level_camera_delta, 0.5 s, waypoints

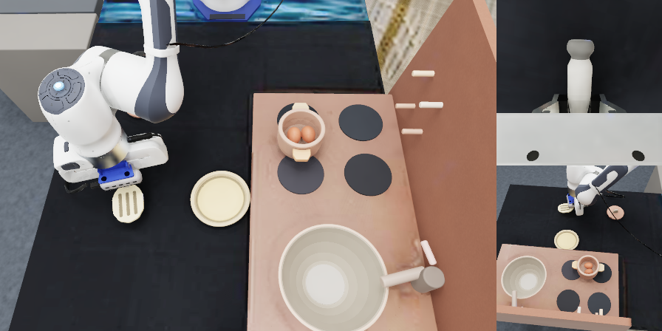R -276 684 334, 0 100 1, 97 0 23, 21. Camera 737, -2 89 46, 100 2 0

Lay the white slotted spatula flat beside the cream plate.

R552514484500507500493
